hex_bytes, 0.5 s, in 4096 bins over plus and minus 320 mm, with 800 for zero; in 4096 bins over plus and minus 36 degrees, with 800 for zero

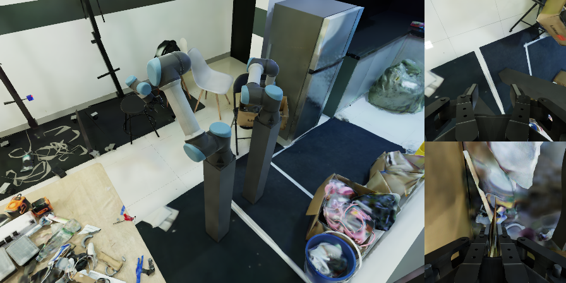R 422 1434 2092, 0 100 -1, -18 -1 -98, 8. L -378 1033 1398, 48 87 15, 82 -50 27, 46. Camera 1265, 0 70 72, 100 0 0

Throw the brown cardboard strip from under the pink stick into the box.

7FE800904800800800FEF80080080080080080075F
